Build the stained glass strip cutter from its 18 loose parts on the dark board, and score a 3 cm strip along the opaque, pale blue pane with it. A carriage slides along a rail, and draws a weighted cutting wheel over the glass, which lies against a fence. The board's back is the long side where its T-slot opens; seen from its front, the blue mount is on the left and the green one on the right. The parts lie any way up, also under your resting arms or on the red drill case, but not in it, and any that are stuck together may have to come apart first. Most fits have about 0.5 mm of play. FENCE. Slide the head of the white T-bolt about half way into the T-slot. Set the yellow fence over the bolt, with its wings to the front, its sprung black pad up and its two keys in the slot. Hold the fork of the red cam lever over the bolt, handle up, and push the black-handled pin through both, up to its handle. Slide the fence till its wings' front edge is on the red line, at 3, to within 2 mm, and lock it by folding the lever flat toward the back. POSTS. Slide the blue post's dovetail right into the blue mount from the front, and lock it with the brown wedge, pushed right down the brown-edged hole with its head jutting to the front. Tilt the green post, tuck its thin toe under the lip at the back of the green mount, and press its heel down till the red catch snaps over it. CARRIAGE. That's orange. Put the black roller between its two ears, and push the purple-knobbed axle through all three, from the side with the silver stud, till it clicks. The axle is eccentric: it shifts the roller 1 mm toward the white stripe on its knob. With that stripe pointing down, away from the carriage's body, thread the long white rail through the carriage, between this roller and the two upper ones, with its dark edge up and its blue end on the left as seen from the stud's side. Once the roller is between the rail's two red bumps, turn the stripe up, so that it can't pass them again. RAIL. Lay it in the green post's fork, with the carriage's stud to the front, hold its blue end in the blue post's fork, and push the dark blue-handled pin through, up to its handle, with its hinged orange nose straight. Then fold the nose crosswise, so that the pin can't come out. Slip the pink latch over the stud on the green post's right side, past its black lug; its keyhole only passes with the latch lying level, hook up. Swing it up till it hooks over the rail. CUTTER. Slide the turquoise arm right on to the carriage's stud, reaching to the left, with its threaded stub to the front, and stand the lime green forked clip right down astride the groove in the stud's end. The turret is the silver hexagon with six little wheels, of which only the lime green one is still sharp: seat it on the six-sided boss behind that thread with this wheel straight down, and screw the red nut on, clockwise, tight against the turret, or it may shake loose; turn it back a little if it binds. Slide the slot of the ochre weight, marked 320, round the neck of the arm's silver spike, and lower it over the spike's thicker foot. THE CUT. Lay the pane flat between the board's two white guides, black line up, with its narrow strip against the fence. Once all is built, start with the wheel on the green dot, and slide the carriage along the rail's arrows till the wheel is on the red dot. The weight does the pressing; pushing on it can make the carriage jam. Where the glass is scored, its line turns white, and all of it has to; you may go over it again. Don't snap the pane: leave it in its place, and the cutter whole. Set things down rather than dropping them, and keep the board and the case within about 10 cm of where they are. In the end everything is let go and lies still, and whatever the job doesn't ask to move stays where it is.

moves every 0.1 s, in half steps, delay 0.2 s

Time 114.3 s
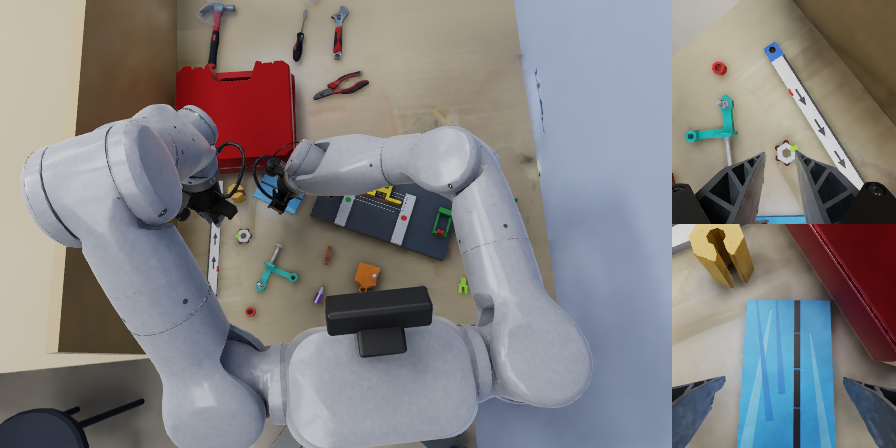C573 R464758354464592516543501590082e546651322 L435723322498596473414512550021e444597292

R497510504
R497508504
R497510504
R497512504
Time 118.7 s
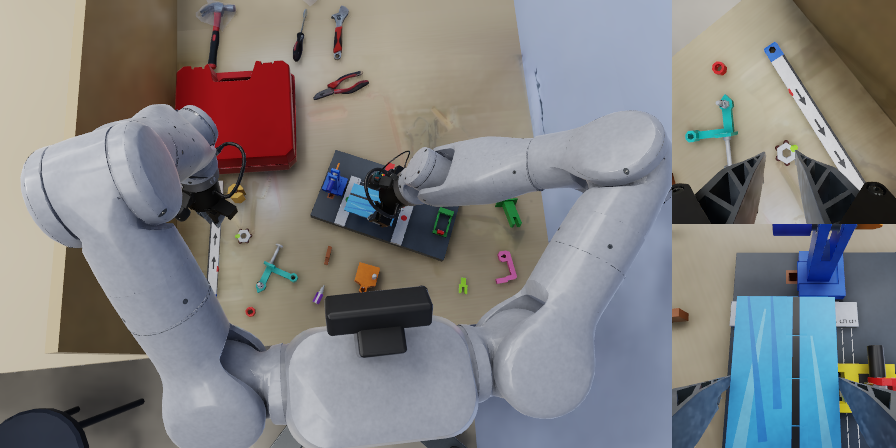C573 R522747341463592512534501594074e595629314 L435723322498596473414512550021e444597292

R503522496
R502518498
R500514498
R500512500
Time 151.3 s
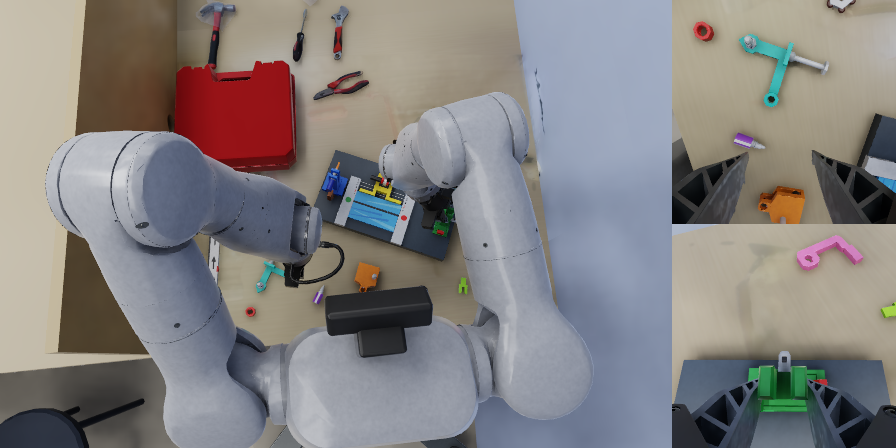C573 R568749334551584483466501406024e541622318 L481729302500600500509500600044e453592289

R500500500493502505490
R500500498495502503519
R498502498500502502519
R500502498500500500516
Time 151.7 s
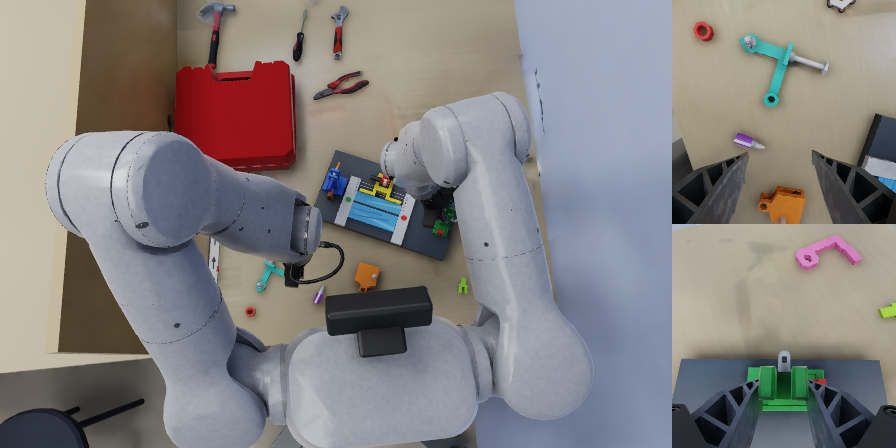C573 R568749334549585480466498406025e542622318 L481729302500600500509500600044e453592289

hold
hold
hold
hold
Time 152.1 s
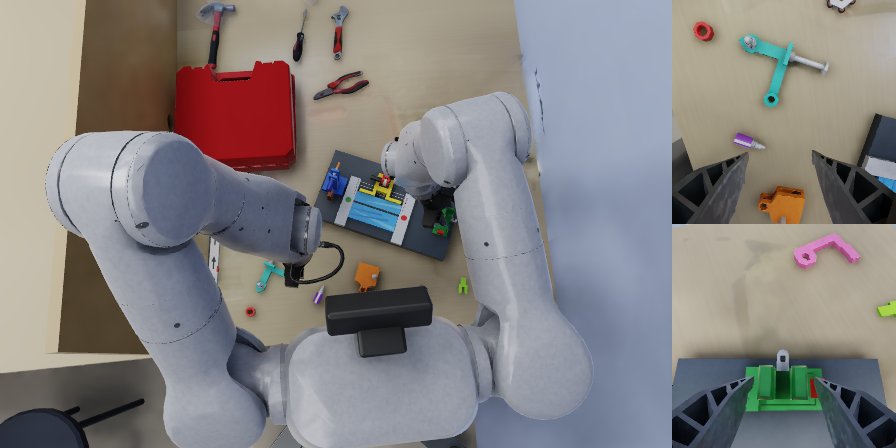C573 R568749334549585480465498406042e542621318 L481729302500600500509500600044e453592289

R500476500
R500454500
R497442504
R497442504
R500442502
R500440502
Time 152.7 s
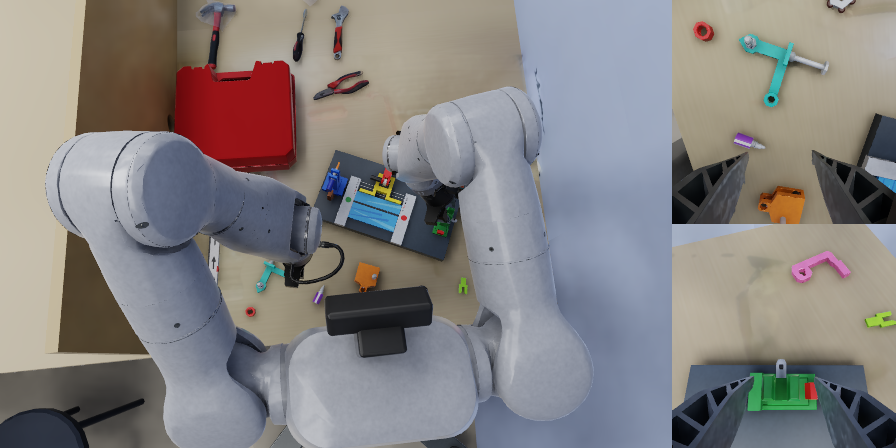C573 R568741333549585480465497406042e542615315 L481729302500600500509500600044e453592289

R498462502
R497486504
hold
hold
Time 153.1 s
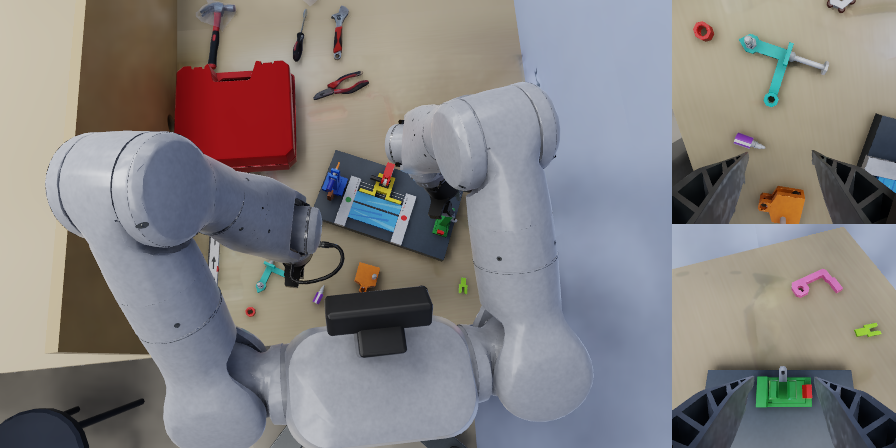C573 R568732334549585480465498406042e543608311 L481729302500600500509500600044e453592289

hold
R498502500502502502500e506498501
R493506503505506507500e518496503
R487510506510514514500e536492505
R482512512516522518500e554488506
R480510515519528523500e570488504
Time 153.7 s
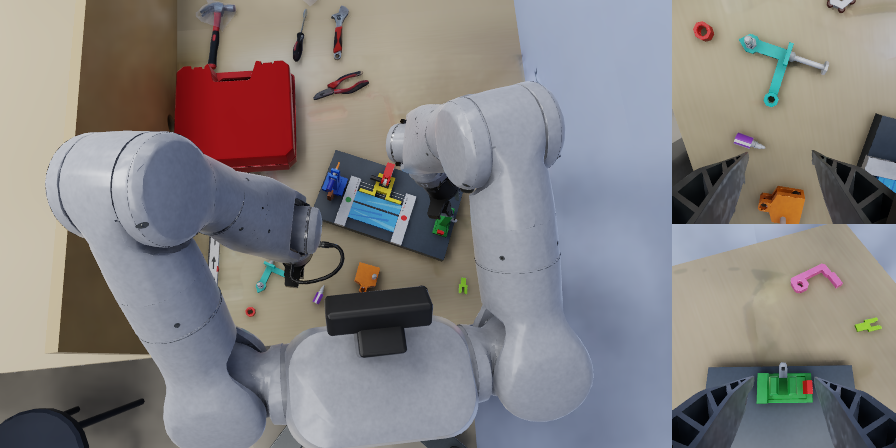C573 R567733334546587481463499407042e545607312 L481729302500600500509500600044e453592289

R477508517523534523500e585488502
R479502519525540524500e595490497
R483496518523544523500e602492492
R487490518521546523500e607498485
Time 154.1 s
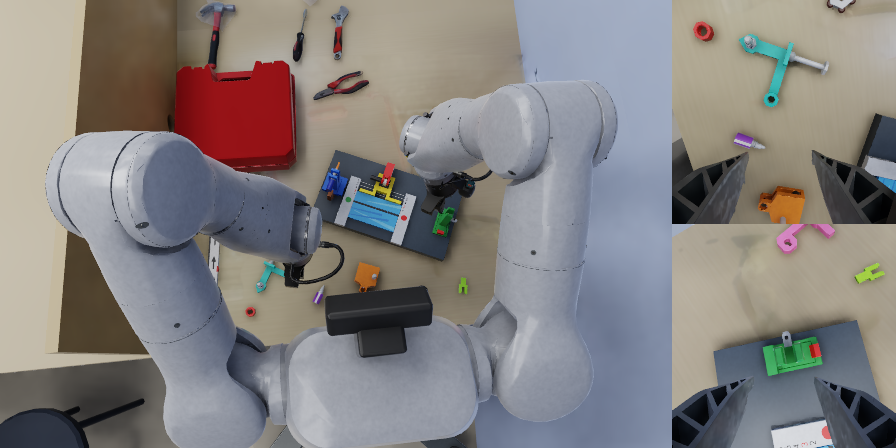C573 R563735337529595487444506417042e559605312 L481729302500600500509500600044e453592289

R492486515519548521500e608502479
R498482512518550519500e607508473
R501478504512550516500e601514468
R505476497508546513500e594518467
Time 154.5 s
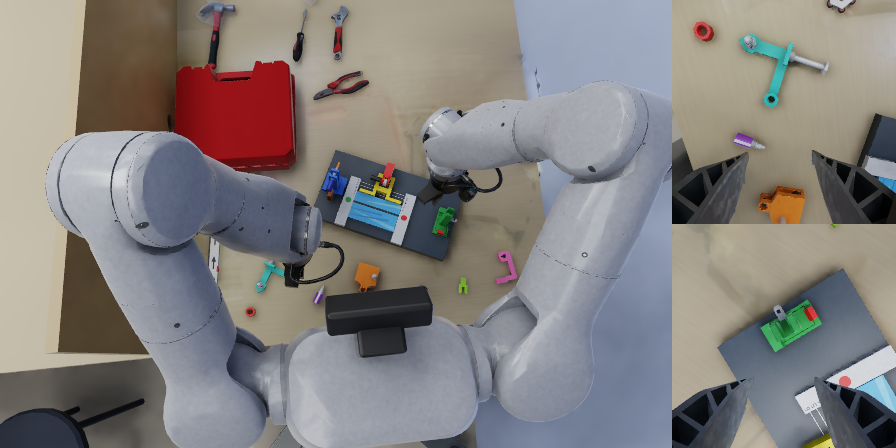C573 R561733341513599495419508441042e578605309 L481729302500600500509500600044e453592289

R507478491505540511500e584520465
R506480487501536510500e571520468
R504484486499528508500e557520472
R503488490499520506500e542516478
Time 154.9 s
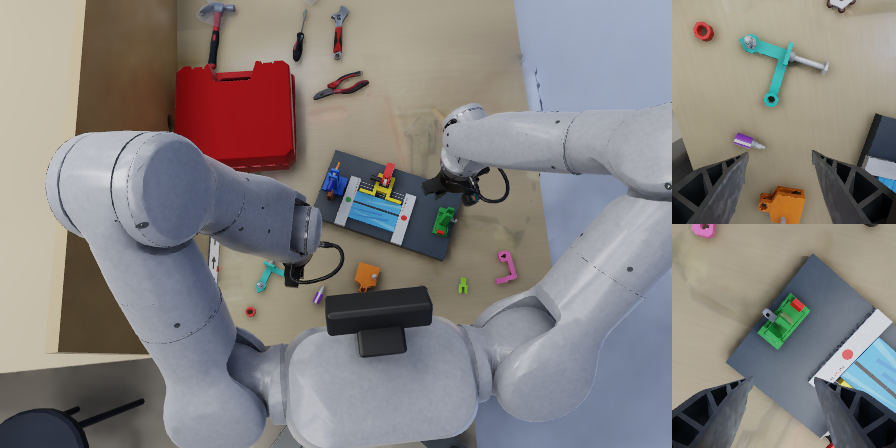C573 R562728340505600497405504469042e595608303 L481729302500600500509500600044e453592289

R501492494499512504500e526510486
R500496498500506502500e511504491
hold
hold
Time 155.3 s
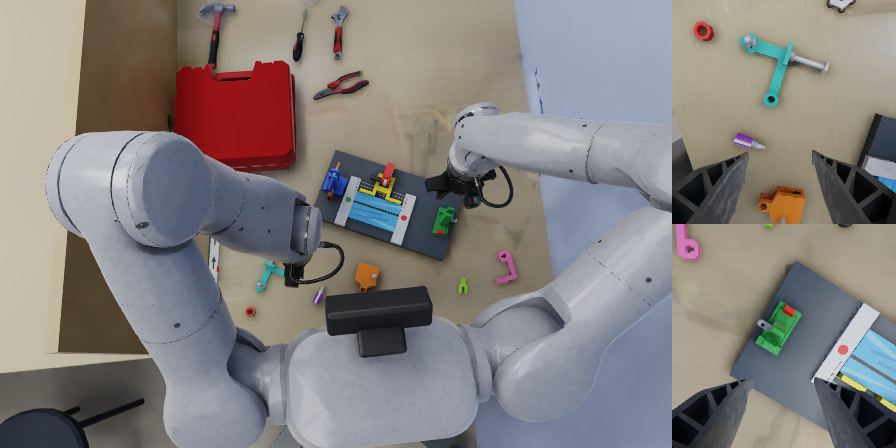C573 R563726338501600496402501481042e603611299 L481729302500600500509500600044e453592290

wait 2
L529510496505494495500
L556520492512488490500
L569528482512490488500
L543518482505496491500
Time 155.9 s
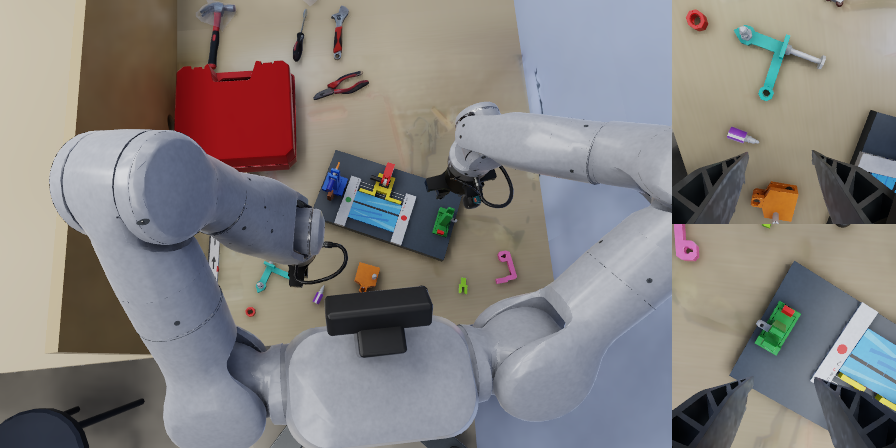C573 R563726338501600496402500481042e603611299 L485730303502600504505496600044e453593291

L545518482503492492500
L558522488507484491500
L571528482506484489500
L546518486503492492500
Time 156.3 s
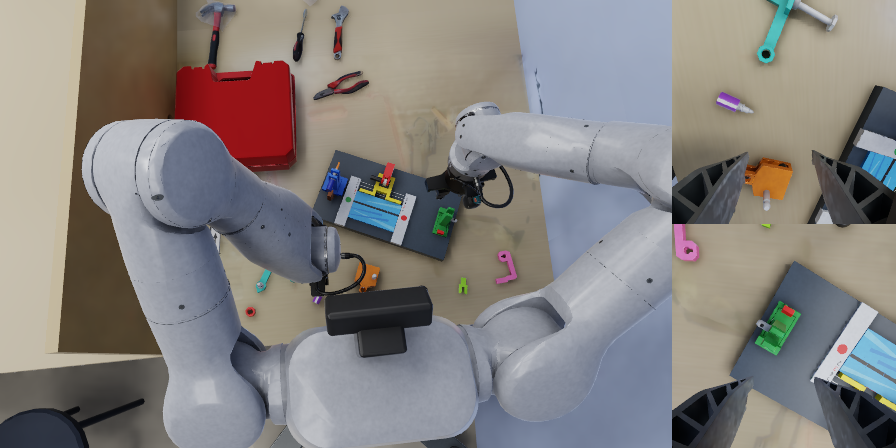C573 R563726338501600496402500481042e603611299 L495734301508599511496489599044e456599297

L546518486503490494500e537528521
L560522490503482492500e549538525
L571528484503482492500
L546518488501488494500
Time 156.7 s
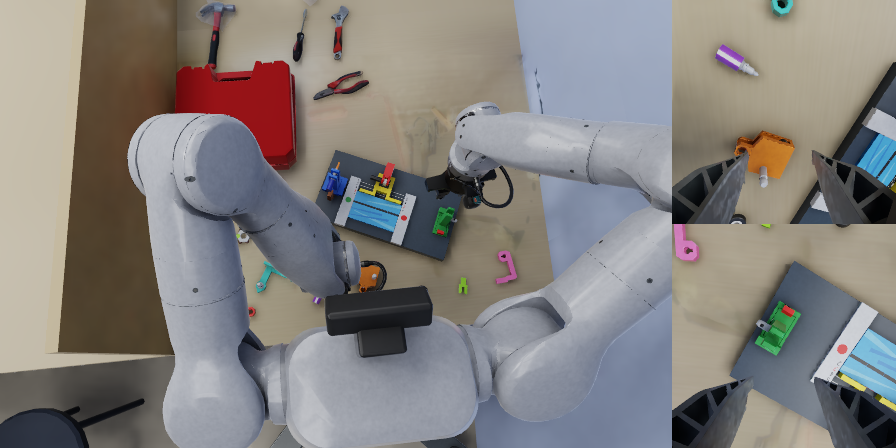C573 R563726338501600496402500481042e603611299 L506738299512598516485486598044e463606303

L549518485499488496500
L558522490498480498500
L573528484496478497500
L548518489496486497500
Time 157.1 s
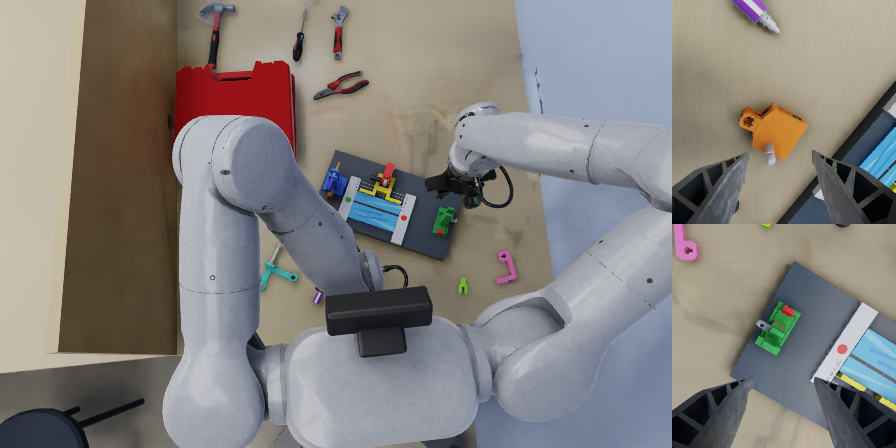C573 R563726338501600496402500481042e603611299 L517742297513597519472485595044e470614307

L550516489494486497500e514550516
L558522490494478501500e518564517
L569526483492478501500
L571526482488478502500
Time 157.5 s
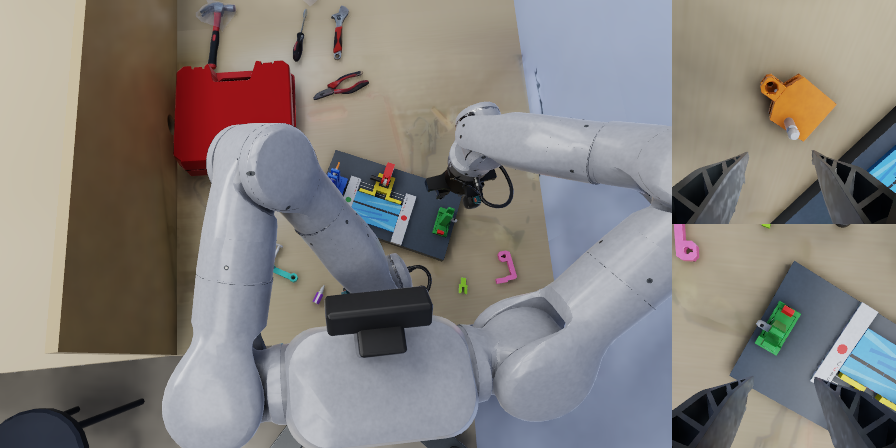C573 R563726338501600496402500481042e603611299 L527747296510598518460488591044e477624310

L566524487487480504500
L560520490490482503500e516568504
L537512493492488501500e495564509
L532512488490490501500
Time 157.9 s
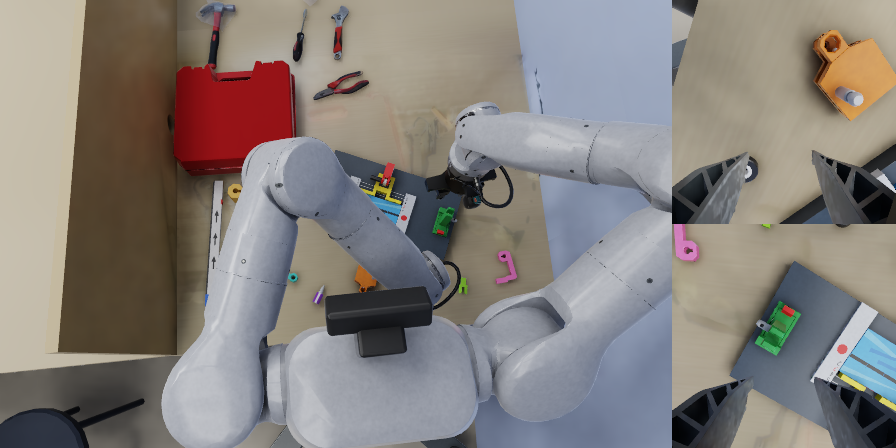C573 R563726338501600496402500481042e603611299 L540752293505599512447493584044e484634310

L529510492492490503500
L527508494492492503500e502546498
L521508495493494503500e494552501
L519508495494492501500
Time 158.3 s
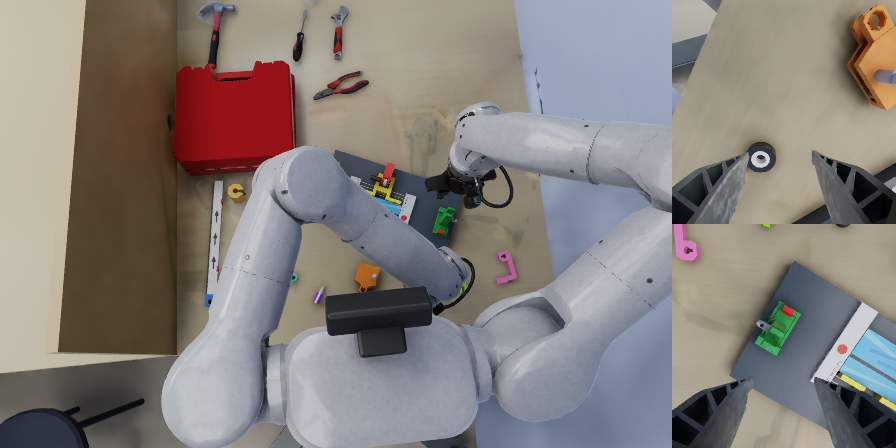C573 R563726338501600496402500481042e603611299 L546754292503600506441496581044e485644311

L517506494494494501500
L515504496496496501500
L515504496496496501500e492542497
L515504496496496501500e490550497
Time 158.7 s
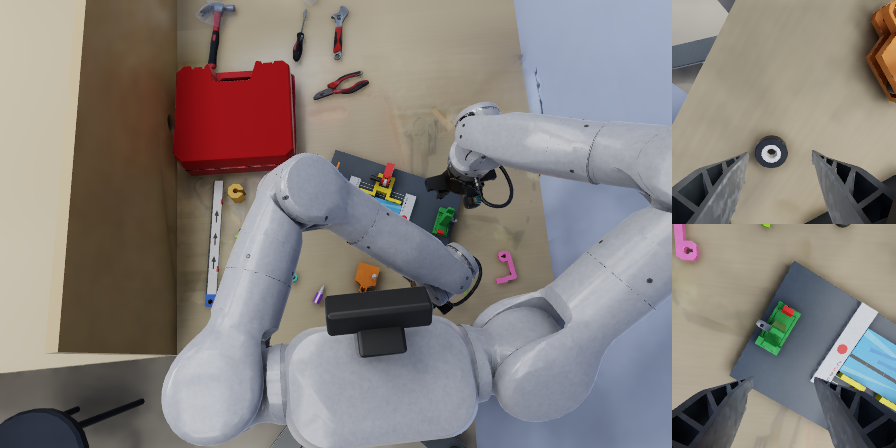C573 R563726338501600496402500481042e603611299 L550755291501600502438499578044e485651311

L511506493494494499500
L504502499
hold
hold
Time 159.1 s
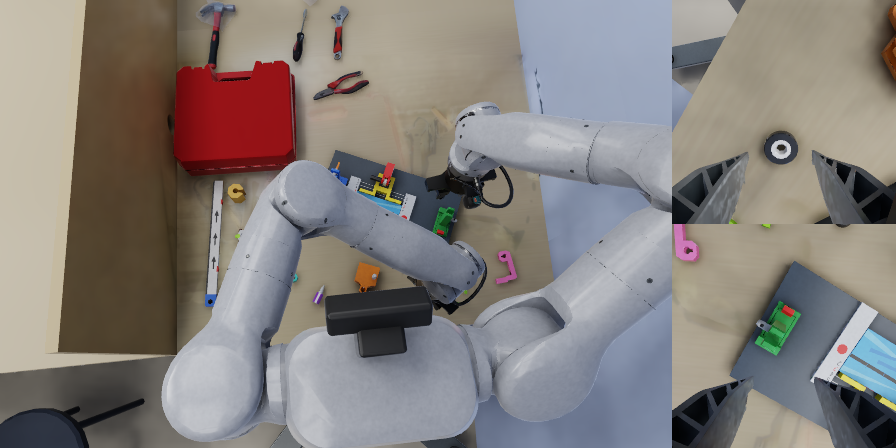C573 R563726338501600496402500481042e603611299 L552756290500600500436500577044e485656310

hold
L500512500
L500522500
L500524500
L500514500e491536495
L498512500e487542494
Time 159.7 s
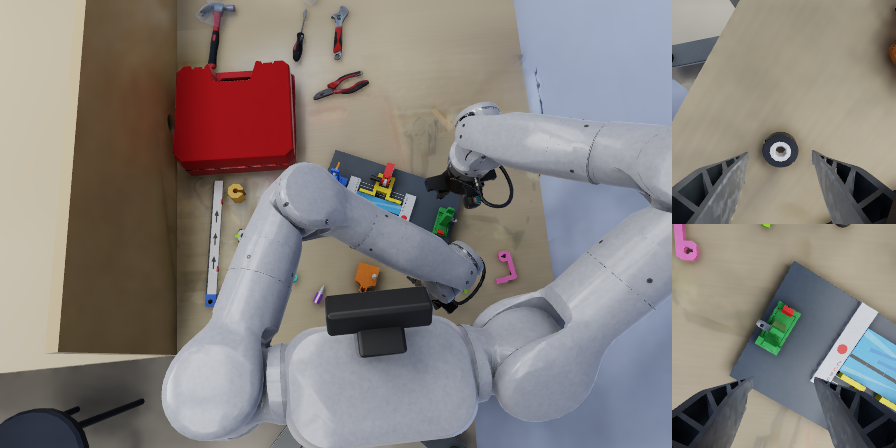C573 R563726338501600496402500481042e603611299 L552758291500600500436500576044e484658310

L501514494
L500516498
L500516500
L500516500e493534491
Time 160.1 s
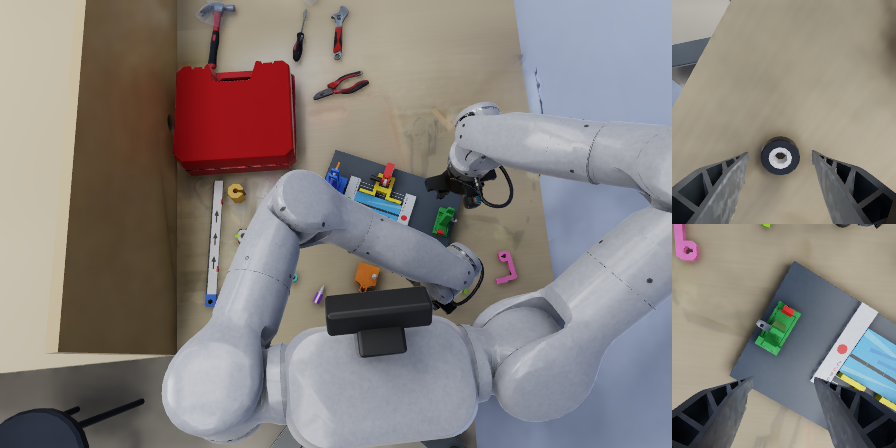C573 R563726338501600496402500481042e603611299 L552761291500600500436500576044e483664309

L500510498e489536490
L501506494498500500460
L500502498500500500460
L500500502500500500468
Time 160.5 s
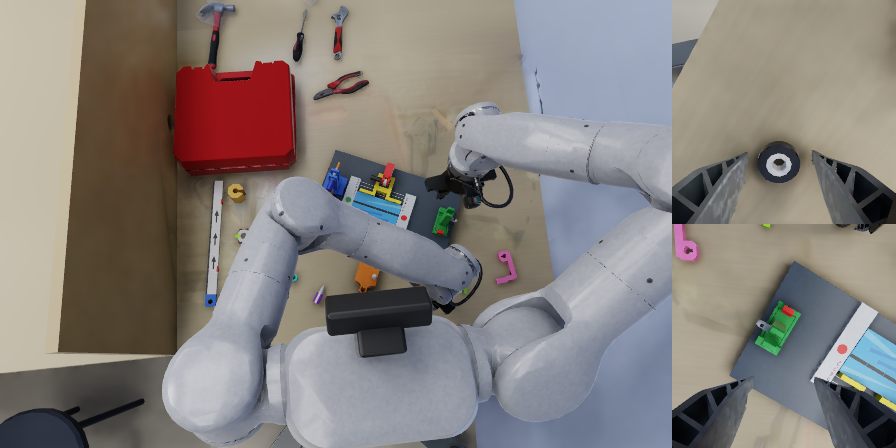C573 R563726338501600496402500481042e603611299 L552763291500600500436500577038e482668308

L500500500500500500471e494512497
L500500500500500500471e494512497
L500500498500500500471
hold
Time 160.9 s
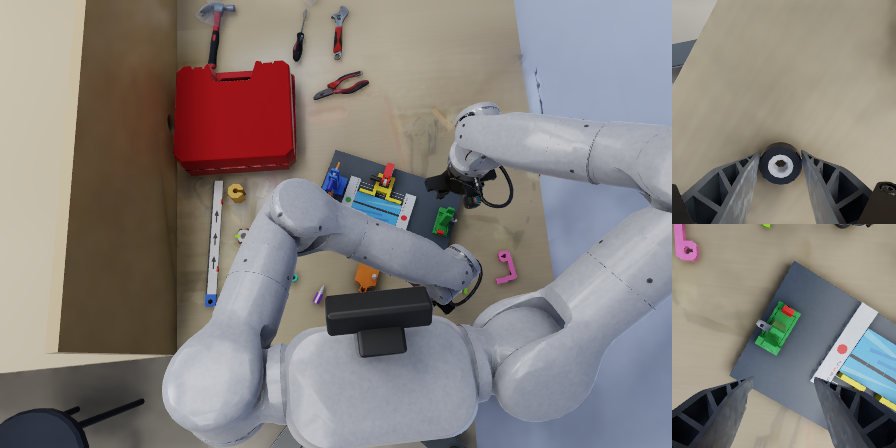C573 R563726338501600496402500481042e603611299 L552763291500600500436500577029e481670307

hold
hold
hold
hold
hold
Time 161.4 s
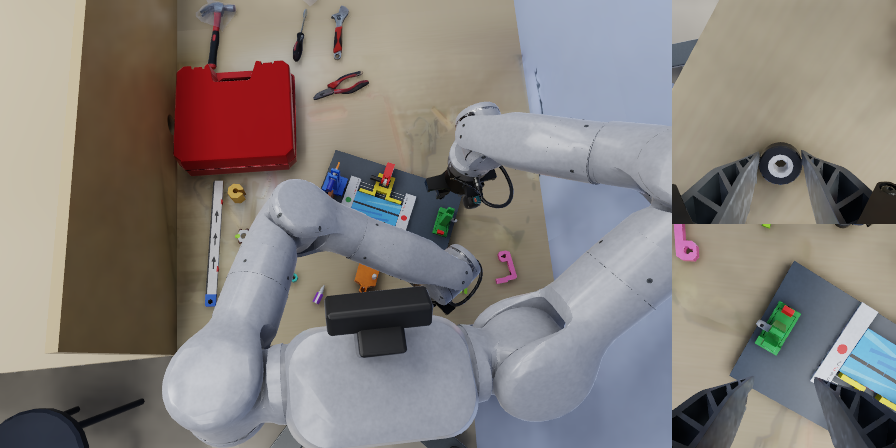C573 R563726338501600496402500481042e603611299 L552763291500600500436500577029e481670307

hold
R480516485492506501527 L500482500
R458532470482514501527 L500462500
R458536470480512499515 L502458502
R460536470480510499500 L477462505502500500490
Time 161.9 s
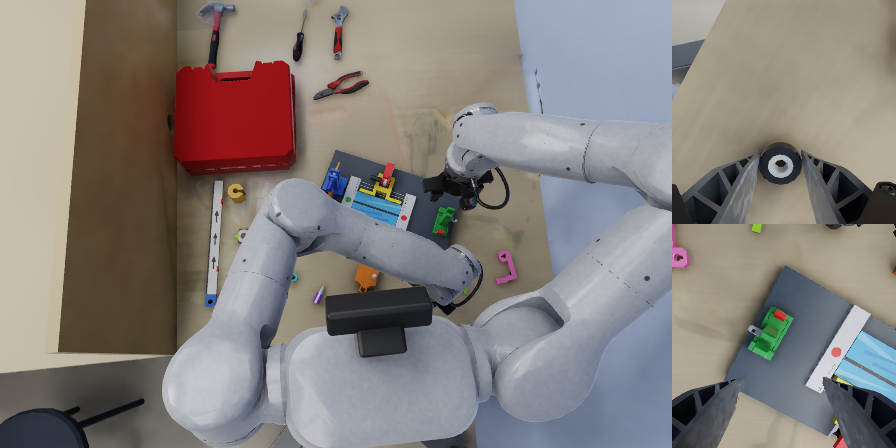C573 R560728336499600492401498486060e601612301 L552761290499600500436500577029e481669308

R454538467478512499500 L449462503504502503490
R458536470480510499500 L445466502506502503490
R456538470480510499500 L441474502
R452540465478512499500 L433480501504502503490e459450516
